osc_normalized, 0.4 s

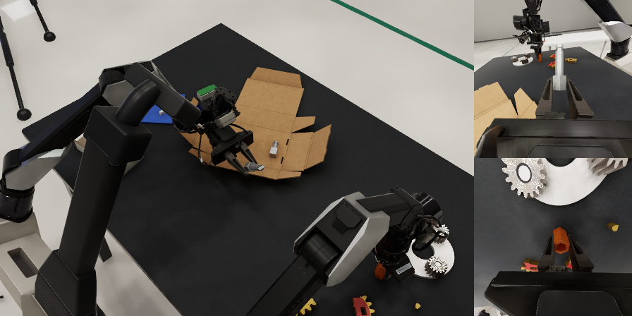R 462 -396 28, 13 -4 -99, -31 -95 0, 25. L 401 -32 114, -16 -99 -1, -98 16 -9, 22. Camera -106 -516 964, 45 47 -76, 72 -69 0

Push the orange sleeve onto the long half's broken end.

[-0.058, 0.167, 0.171, 0.155, -0.037, 0.147, 1.00, 0.000, 0.000, 0.000, 0.000, 0.000, 0.000, 1.00]
